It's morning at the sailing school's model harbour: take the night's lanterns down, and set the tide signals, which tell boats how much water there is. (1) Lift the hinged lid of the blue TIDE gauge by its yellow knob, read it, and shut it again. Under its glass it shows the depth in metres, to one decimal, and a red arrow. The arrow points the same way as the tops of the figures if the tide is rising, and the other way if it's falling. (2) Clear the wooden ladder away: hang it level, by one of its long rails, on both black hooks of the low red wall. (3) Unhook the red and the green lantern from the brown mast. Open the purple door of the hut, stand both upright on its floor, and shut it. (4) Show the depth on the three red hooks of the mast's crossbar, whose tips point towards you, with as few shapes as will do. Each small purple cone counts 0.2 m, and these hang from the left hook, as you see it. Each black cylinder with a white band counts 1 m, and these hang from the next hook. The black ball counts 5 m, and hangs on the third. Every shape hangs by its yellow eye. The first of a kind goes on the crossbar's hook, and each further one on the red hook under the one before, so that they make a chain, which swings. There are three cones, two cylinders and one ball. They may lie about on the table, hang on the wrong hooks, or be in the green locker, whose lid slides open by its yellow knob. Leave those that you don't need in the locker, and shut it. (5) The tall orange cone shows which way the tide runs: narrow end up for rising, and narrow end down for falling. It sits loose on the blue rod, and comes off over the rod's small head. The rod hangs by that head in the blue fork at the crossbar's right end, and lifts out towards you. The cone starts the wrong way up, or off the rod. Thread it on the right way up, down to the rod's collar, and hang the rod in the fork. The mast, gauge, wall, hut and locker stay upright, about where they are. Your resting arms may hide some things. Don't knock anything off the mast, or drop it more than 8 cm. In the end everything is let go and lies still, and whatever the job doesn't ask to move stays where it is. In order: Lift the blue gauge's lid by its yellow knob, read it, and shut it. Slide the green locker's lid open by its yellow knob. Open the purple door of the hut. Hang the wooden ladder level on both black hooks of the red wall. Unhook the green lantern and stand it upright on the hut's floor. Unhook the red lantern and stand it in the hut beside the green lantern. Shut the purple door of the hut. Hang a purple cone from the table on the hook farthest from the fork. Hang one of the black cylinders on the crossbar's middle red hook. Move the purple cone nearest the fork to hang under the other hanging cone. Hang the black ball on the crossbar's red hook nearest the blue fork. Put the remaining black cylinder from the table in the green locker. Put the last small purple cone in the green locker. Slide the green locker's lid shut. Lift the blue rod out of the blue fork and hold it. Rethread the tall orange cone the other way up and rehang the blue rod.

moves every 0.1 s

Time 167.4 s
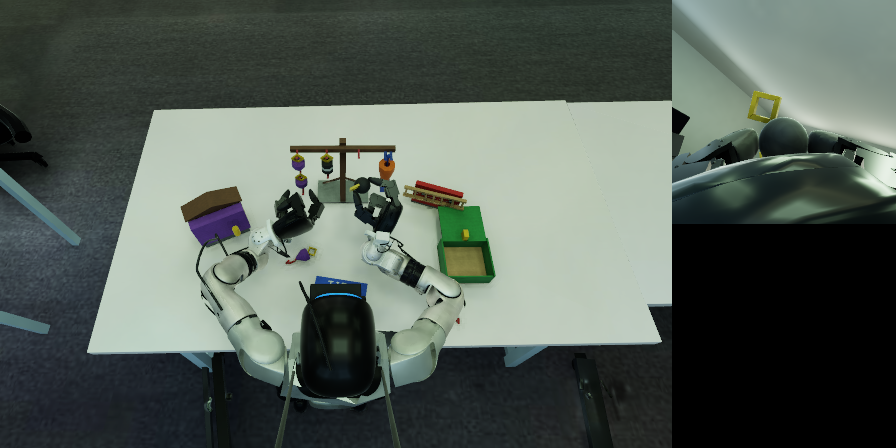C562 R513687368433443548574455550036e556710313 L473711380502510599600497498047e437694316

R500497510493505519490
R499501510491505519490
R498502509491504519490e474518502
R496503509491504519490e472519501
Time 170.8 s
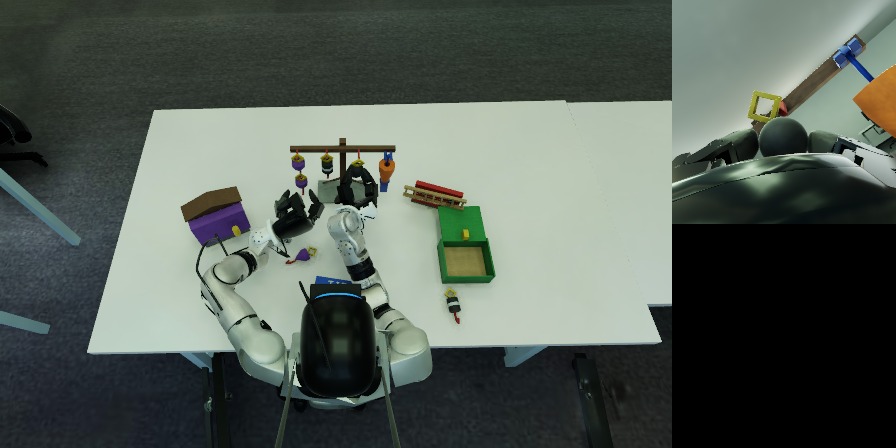C562 R509694384494445584572556542036e518719313 L473711380502510599600497498048e437694316

R500499507504497502490
R502501507e494498499
R502502507e493497500
R505501508
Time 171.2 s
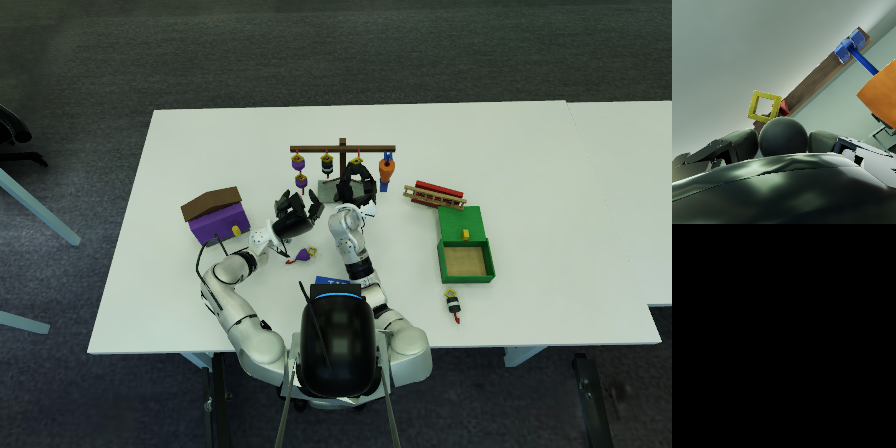C562 R508694386494443582570556544036e517719313 L473711380502510599600497498048e437694316

R503500507
R502501505
R502501502
hold
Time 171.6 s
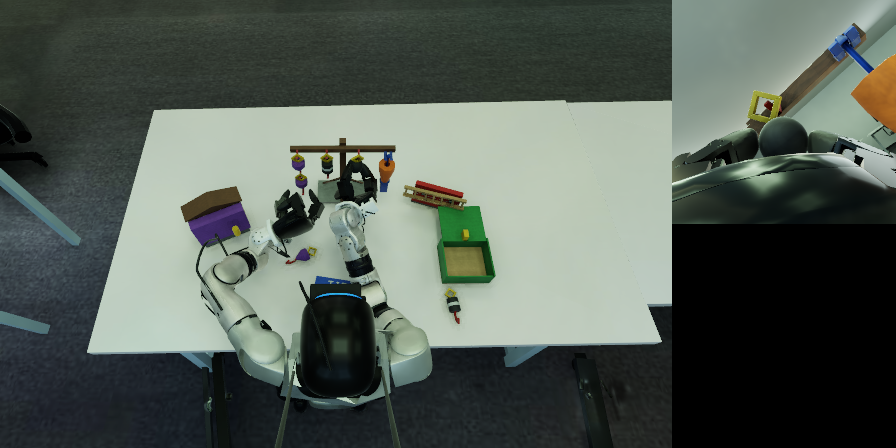C562 R509694387494444583570556544036e517718314 L473711380502510599600497498048e437694316

hold
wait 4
R501501502
R501502505
R501505506
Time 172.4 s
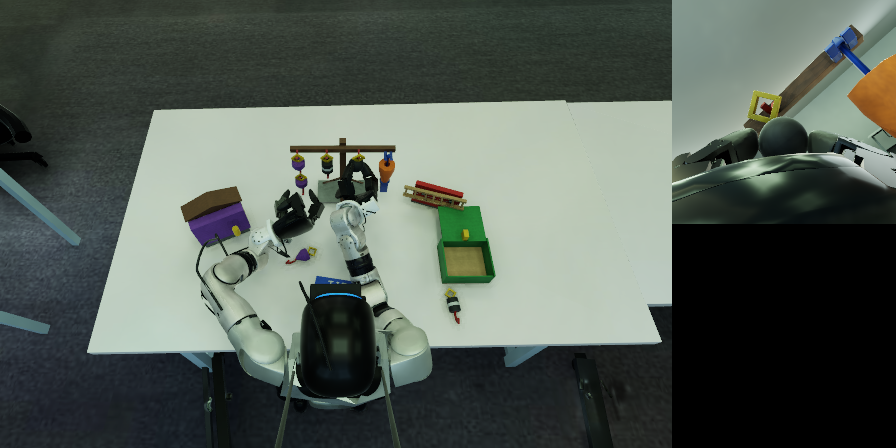C562 R509694388494443582570556544036e517717314 L473711380502510599600497498048e437694316

R500506507
R500504504
R500502502
hold
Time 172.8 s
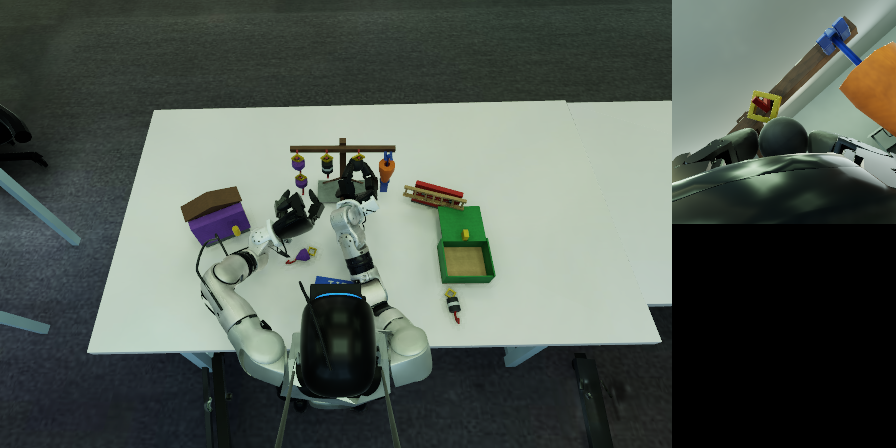C562 R509696390494443582570556544036e517717314 L473711380502510599600497498048e437694316

hold
hold
R499500500500500501527
R500500500500500501527
R500500500500500500519
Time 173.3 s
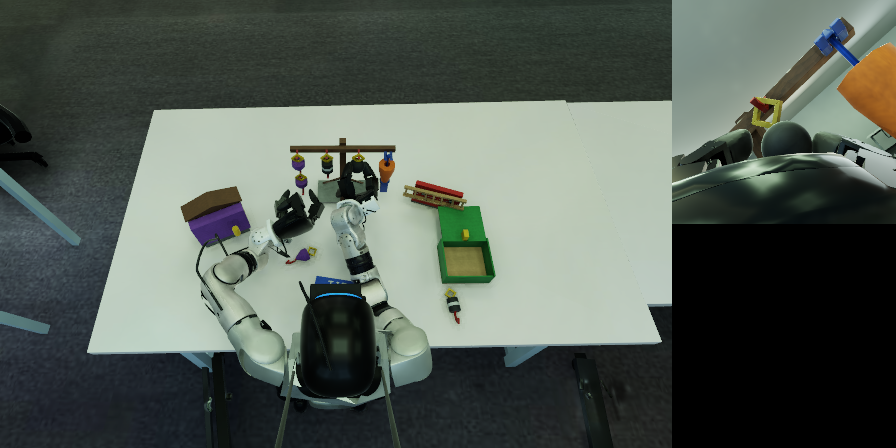C562 R510696390494443582570556544046e517717314 L473711380502510599600497498048e437694316

R498500500500499500513
R499500500500499500510
R499500500500500500507
R499500500500500500506
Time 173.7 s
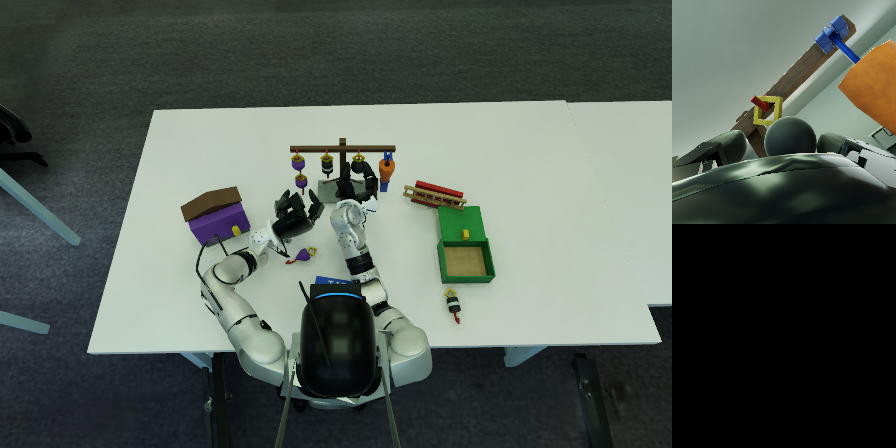C562 R509696390494443582570557544053e517717314 L473711380502510599600497498048e437694316

R500500500500500500505
R500500500500500500505
R500502498500500500505
R500503495500500500505
R500507491
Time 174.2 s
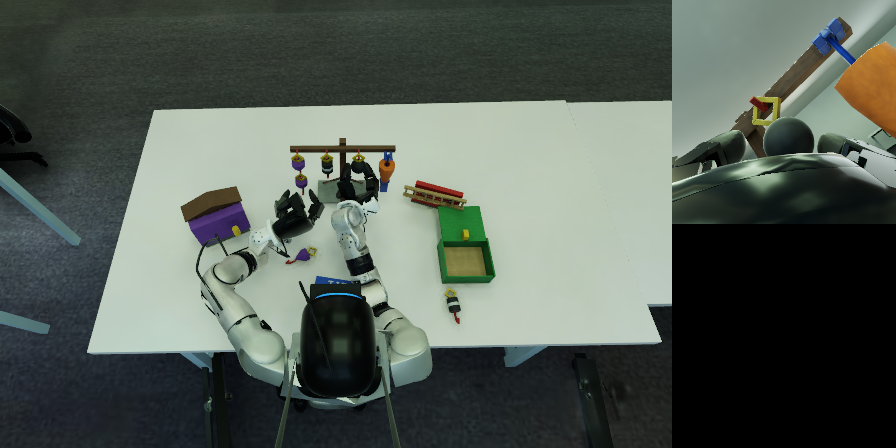C562 R510696389494443582570557544053e517717314 L473711380502510599600497498048e437694316

R500505493e501508494 Le500500500
R499505492
R499503494e503505497 Le500500500
R500504495
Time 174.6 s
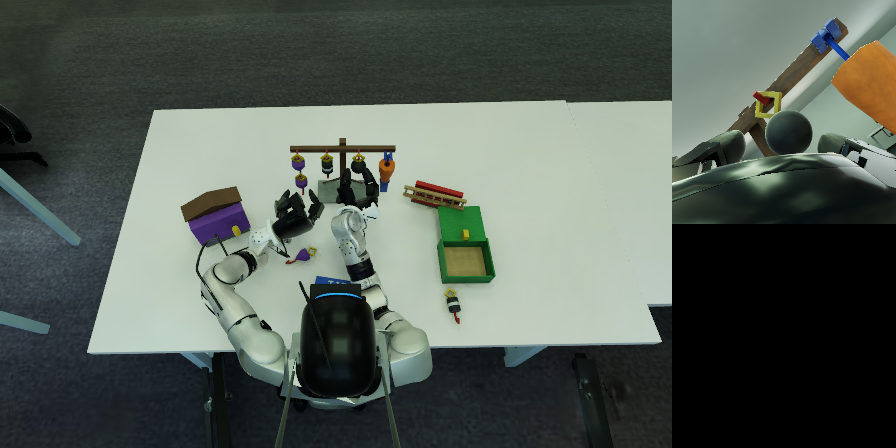C562 R510698387494443582570556544054e518720312 L473711380502510599600497498048e437694316

R499504495
R501505496e502505497 Le500500500
R501506495
R500504496e503504498 Le500500500
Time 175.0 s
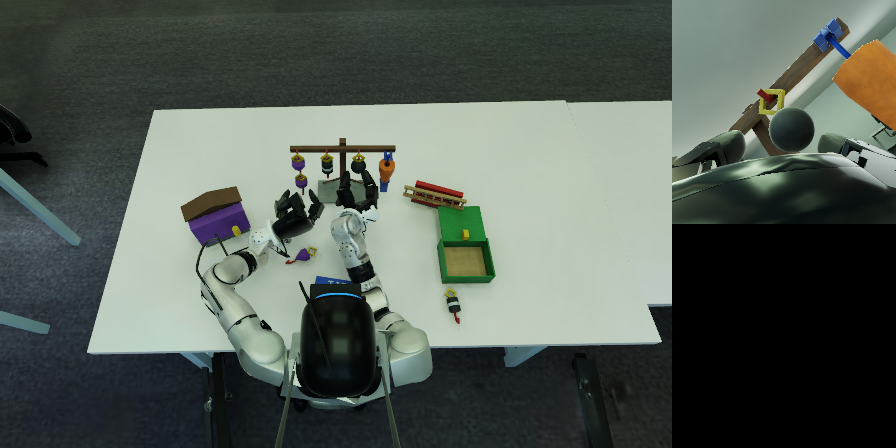C562 R509699385494443582570556544054e518722311 L473711380502510599600497498048e437694316

R501505495
R500505495
R501505496e502504497 Le500500500
R502508495
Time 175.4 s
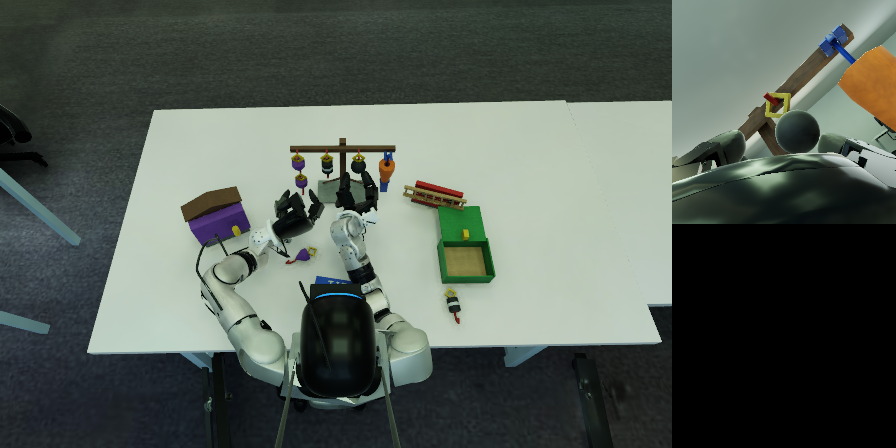C562 R509698384494441581570555545054e519722311 L473711380502510599600497498048e437694316

R502511497e503506496 Le500500500
R504514496497501500500
R504517497496501500500
R505518497496501500500
R505518497496501500500
R505518497496501500500
R505518497496501500500
R505518497496501500500
R505518497496501500500
R505518497496501500500
R505518497496501500500
R505518497496501500500
R505518497496501500500
R505518497496501500500
R505518497496501500500
R505518497496501500500
R505518497496501500500
R505518497496501500500
R505518497496501500500
R505518497496501500500
R505518497496501500500
R505518497496501500500
R505518497496501500500
R505518497496501500500
R505518497496501500500
R505518497496501500500
R505518497496501500500
R505518497496501500500
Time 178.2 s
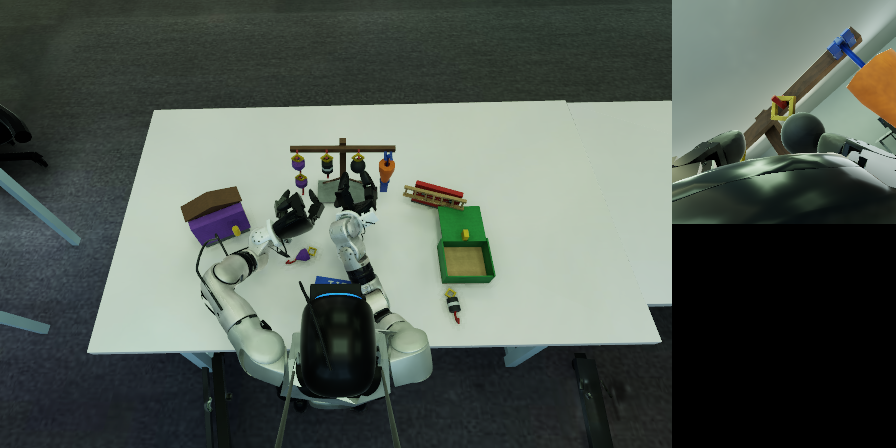C562 R508696383493440580569555547054e519722311 L473711380502510599600497498048e437695316

R504520496496499497484 L499498500499499496496
R503521496496496494484 L497496499499499492500
R501523494497492488489 L494492498498498485500
R498526492498488483494 L491488498498498481500
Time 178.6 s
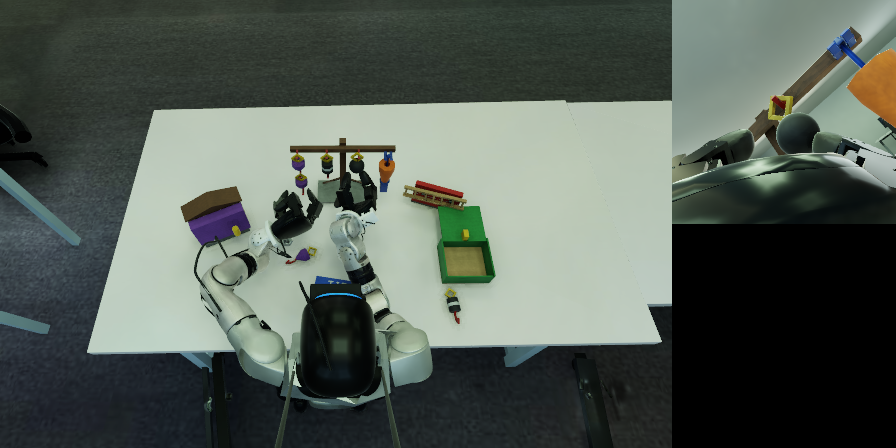C562 R508696383493440580569555547043e519722311 L472710380502512599599487500048e436696315

R496530490498483477500 L490485498497498478500
R493533487499478470500 L490485498497498477500
R490537484500474464500 L491484497497498476500
R487541481501469457500 L491484497497498476500
